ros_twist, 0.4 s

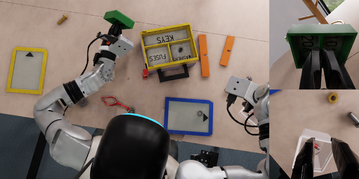R 275 -278 78, 6 1 -100, 99 -14 6, 24. L 381 164 106, 100 4 -5, 0 -77 -63, 4. Camera 56 7 920, 17 6 -98, 30 -95 0

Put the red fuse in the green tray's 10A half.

right_twist: {linear: {x: -0.027, y: -0.045, z: 0.014}, angular: {x: -0.25, y: 0.04, z: 0.64}}
right_gripper: {position: 0.023}
left_twist: {linear: {x: -0.007, y: -0.068, z: 0.023}, angular: {x: 0.46, y: 0.30, z: -0.47}}
left_gripper: {position: 0.000}
